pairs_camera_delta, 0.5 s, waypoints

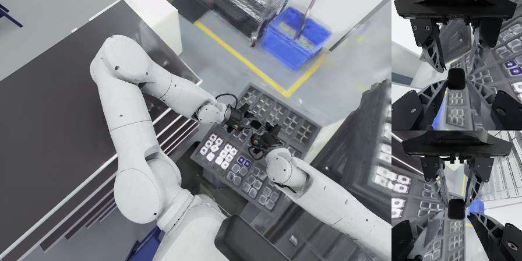R 279 -12 692, -4 -58 81, 43 -74 -51, 53. L 257 -34 707, 87 19 45, -43 75 51, 36. Camera 939, 0 -25 -97

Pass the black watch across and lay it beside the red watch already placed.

R: position x=-2 y=-7 z=+9 rotation rx=+0.1 ry=-0.3 rz=-0.4 grip=-42 | L: position x=+0 y=+0 z=+0 grip=-36
